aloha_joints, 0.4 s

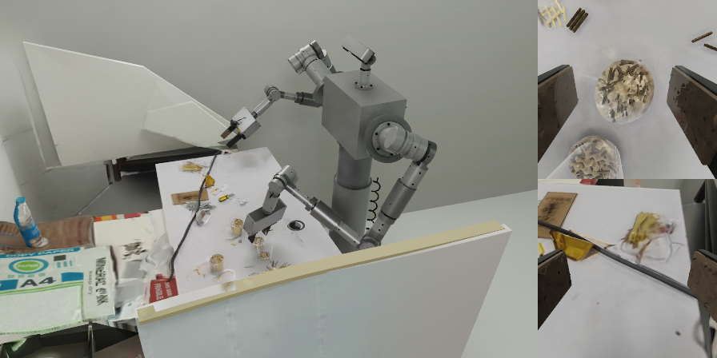R joints 61 -104 -69 -134 31 55 -9, 371 -434 140, 79 1 -62, 2 -100 0, 78. L joints 59 106 -69 -99 -26 98 18, 418 138 50, 11 -32 -94, -94 -34 1, 57. Camera 858 1476 1267, -28 -78 -56, -94 34 0
[1.031, 1.855, -1.196, -1.730, -0.449, 1.706, 0.316, 0.73, 1.056, -1.818, -1.201, -2.344, 0.539, 0.957, -0.164, 1.00]

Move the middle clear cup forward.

[1.031, 1.855, -1.196, -1.730, -0.449, 1.706, 0.316, 1.00, 1.056, -1.818, -1.201, -2.344, 0.539, 0.957, -0.164, 1.00]
